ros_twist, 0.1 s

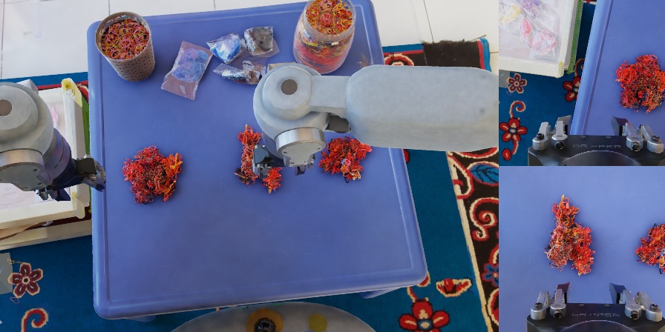R 375 -55 92, -1 0 -100, 0 -100 0, 50. L 369 270 123, 0 0 -100, 19 -98 0, 52. Camera 117 26 994, 29 -3 -96, -11 -99 0

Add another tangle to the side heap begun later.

right_twist: {linear: {x: 0.011, y: 0.005, z: -0.006}, angular: {x: 0.00, y: 0.00, z: 0.00}}
right_gripper: {position: 0.051}
left_twist: {linear: {x: 0.000, y: 0.000, z: 0.000}, angular: {x: 0.00, y: 0.00, z: 0.00}}
left_gripper: {position: 0.052}
